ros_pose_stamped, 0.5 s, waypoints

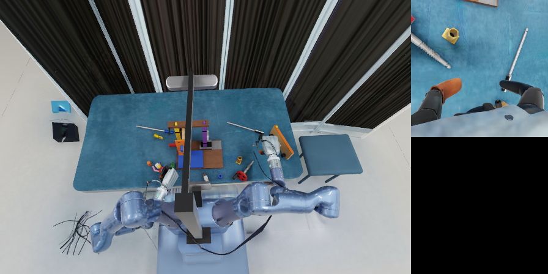R 349 -342 202, 37 28 -88, 92 1 39, 50, tips 1 95 120, -9 137 137, -13 79 74, -29 85 66, -47 88 59. L 269 197 80, 58 51 -63, 66 -75 1, 19, tips -3 103 110, 14 124 133, 23 76 91, 36 82 76, 55 87 71. Camera -157 -29 1265, 47 -2 -88, -5 -100 -1
right_pose: {position: {x: 0.3487, y: -0.3424, z: 0.2025}, orientation: {x: 0.664, y: 0.708, z: 0.237, w: 0.042}}
right_gripper: {position: 0.0503}
right_thumb: {thumb_x: 0.0014, thumb_y: 0.0954, thumb_z: 0.1200}
right_index: {index_x: -0.0086, index_y: 0.1370, index_z: 0.1368}
right_middle: {middle_x: -0.0128, middle_y: 0.0786, middle_z: 0.0738}
right_ring: {ring_x: -0.0289, ring_y: 0.0846, ring_z: 0.0659}
right_little: {little_x: -0.0466, little_y: 0.0876, little_z: 0.0589}
left_pose: {position: {x: 0.2690, y: 0.1975, z: 0.0801}, orientation: {x: -0.844, y: -0.322, z: -0.401, w: 0.150}}
left_gripper: {position: 0.0192}
left_thumb: {thumb_x: -0.0026, thumb_y: 0.1031, thumb_z: 0.1102}
left_index: {index_x: 0.0144, index_y: 0.1237, index_z: 0.1330}
left_middle: {middle_x: 0.0228, middle_y: 0.0757, middle_z: 0.0914}
left_ring: {ring_x: 0.0364, ring_y: 0.0816, ring_z: 0.0755}
left_little: {little_x: 0.0548, little_y: 0.0874, little_z: 0.0714}

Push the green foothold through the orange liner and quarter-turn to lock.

right_pose: {position: {x: 0.3487, y: -0.3423, z: 0.2025}, orientation: {x: 0.664, y: 0.708, z: 0.237, w: 0.042}}
right_gripper: {position: 0.0560}
right_thumb: {thumb_x: 0.0014, thumb_y: 0.0958, thumb_z: 0.1195}
right_ring: {ring_x: -0.0289, ring_y: 0.0846, ring_z: 0.0658}
right_little: {little_x: -0.0466, little_y: 0.0876, little_z: 0.0588}
left_pose: {position: {x: 0.2692, y: 0.1972, z: 0.1071}, orientation: {x: -0.844, y: -0.323, z: -0.402, w: 0.151}}
left_gripper: {position: 0.0000}
